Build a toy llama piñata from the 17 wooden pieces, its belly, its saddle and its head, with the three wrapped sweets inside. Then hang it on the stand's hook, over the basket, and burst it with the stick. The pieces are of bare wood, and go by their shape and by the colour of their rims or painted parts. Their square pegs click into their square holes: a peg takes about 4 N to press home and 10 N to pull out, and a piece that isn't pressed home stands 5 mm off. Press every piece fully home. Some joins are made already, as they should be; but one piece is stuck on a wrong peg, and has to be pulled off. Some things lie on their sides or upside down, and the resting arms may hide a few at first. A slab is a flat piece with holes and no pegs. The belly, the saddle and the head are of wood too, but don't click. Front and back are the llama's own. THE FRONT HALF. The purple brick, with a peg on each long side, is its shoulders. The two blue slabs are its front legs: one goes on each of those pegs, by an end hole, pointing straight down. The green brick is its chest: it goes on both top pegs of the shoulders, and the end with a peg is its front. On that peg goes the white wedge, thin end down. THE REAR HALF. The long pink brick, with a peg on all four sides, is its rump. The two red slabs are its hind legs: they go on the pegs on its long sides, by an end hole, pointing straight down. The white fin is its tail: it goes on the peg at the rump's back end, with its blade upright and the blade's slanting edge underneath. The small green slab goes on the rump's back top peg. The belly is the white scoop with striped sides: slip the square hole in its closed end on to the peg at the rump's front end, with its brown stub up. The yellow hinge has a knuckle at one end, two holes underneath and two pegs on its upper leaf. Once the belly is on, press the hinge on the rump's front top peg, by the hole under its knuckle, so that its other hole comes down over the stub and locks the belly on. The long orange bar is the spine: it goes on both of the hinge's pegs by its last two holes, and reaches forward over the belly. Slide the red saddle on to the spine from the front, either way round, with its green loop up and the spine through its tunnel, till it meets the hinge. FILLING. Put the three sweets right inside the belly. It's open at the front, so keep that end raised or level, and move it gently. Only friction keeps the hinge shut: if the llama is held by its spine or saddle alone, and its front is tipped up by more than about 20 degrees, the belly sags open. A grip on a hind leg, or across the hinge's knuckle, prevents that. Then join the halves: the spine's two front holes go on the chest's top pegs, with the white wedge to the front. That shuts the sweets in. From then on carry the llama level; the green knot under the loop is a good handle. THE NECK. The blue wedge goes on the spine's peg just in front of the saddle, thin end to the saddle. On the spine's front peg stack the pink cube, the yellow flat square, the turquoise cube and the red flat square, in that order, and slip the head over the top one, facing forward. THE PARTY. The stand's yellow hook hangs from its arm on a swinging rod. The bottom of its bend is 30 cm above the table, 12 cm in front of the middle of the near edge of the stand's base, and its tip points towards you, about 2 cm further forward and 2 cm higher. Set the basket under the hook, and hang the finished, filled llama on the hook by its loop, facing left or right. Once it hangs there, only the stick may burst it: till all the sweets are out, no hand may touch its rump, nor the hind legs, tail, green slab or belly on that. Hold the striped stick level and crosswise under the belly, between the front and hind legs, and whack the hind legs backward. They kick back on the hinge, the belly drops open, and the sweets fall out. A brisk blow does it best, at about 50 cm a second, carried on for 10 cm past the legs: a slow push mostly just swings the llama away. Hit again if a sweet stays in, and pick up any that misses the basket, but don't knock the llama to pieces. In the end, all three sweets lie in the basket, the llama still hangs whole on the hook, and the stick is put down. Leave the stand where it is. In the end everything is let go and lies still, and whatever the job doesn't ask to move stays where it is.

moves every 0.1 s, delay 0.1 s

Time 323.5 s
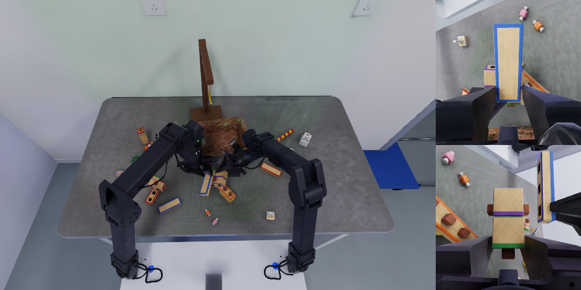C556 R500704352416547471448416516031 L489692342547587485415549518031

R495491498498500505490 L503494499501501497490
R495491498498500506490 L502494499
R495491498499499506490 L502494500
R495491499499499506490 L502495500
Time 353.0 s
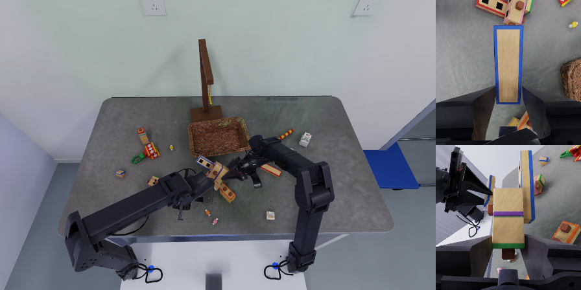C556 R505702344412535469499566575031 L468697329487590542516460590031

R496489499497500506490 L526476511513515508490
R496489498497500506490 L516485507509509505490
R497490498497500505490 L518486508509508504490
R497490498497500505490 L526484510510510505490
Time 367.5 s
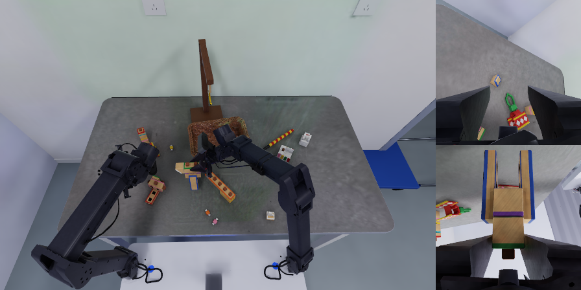C556 R471695354414549486504479402031 L411670338435565538488441580046

R488507514512502501490
R492510512509503501490
R494509511508502501490
R494508510507502501490
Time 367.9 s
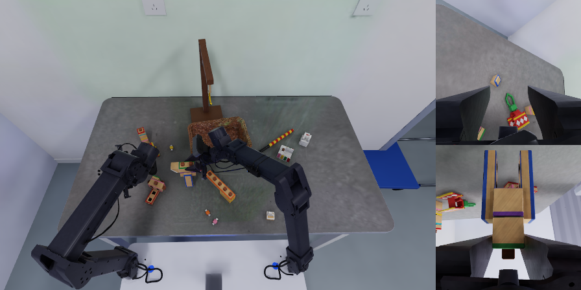C556 R467698355413548490505488401031 L411670338435565538488441580046

R495507509506502500490
R496507509506502500490
R496507509506502500490
R496507510507502501490
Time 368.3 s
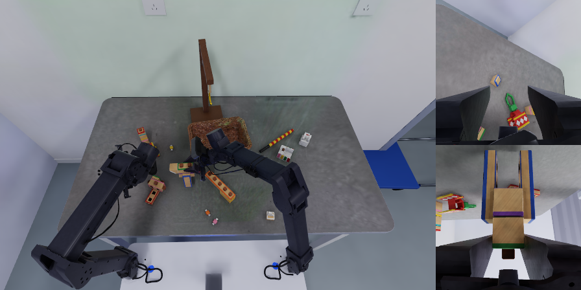C556 R465701355413548491505491401031 L411670338435565538488441580046

R497505509506502501490
R498502508505503500490
R499500508504503500490
R499500508504502500490
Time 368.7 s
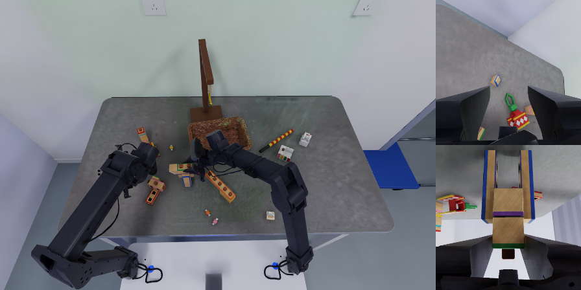C556 R465703356413548492505493400031 L411670338435565538488441580046

R499498508504502500490
R499498508504502500490
R499499508504502500490
R499499508504502500490
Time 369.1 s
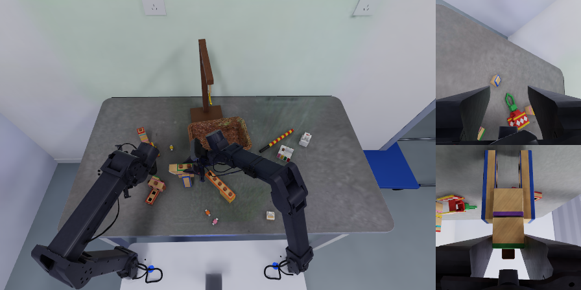C556 R465703356413548492505492400031 L411670338435565538488441580046

R499499508504502500490
R499499508504502500490
R499499508504502500490
R499499508504502500490
R499499507504502501490
R500499505
R500500502
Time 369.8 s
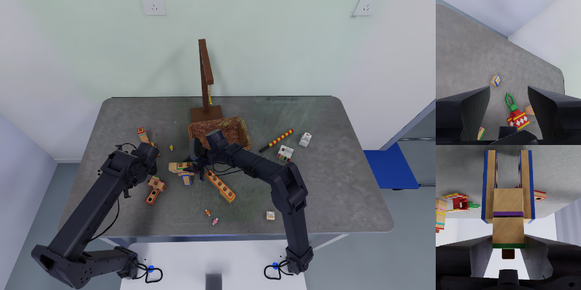C556 R464702357413548495504496400031 L411670338435565538488441580046

hold
hold
hold
hold
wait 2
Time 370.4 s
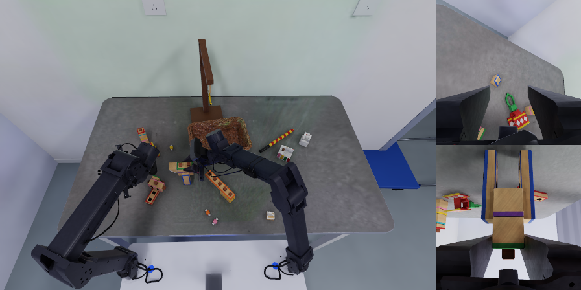C556 R464703357413548495503496400031 L411670338435565538488441580046

hold
R501503500
R501506500500500499490
R500508500
R500508499
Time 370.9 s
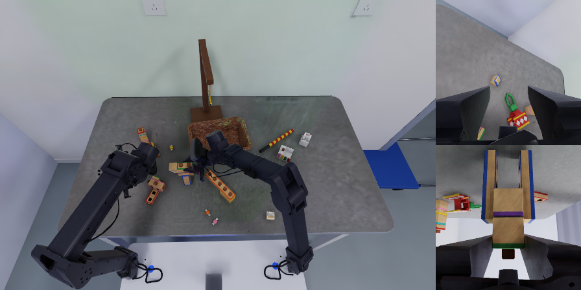C556 R465703357413548496503497400031 L411670338435565538488441580046

R500509499
R500509500
R500506501
R500505500
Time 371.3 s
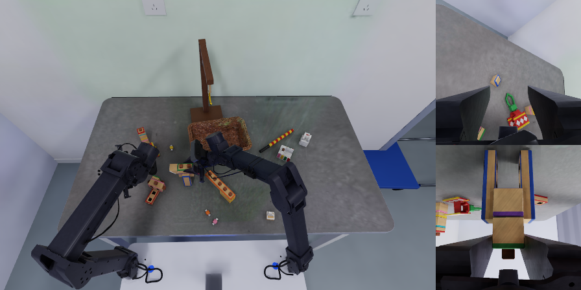C556 R465705357413549496503497400031 L411670338435565538488441580046

R500503500
R500503500
R500503500
R500503500
R500503500
R500503500
R500502500
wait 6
R500501500500500499516
R500502500500500499516
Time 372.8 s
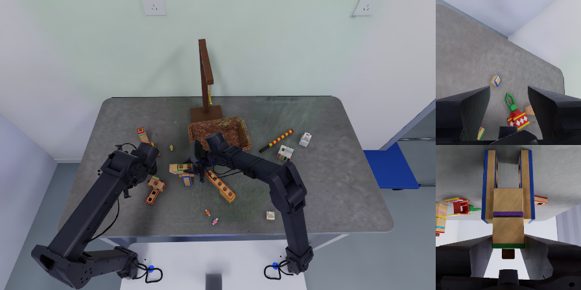C556 R464706357413548495504497400032 L411670338435565538488441580046

R500502499499500499513
R501501499
hold
hold
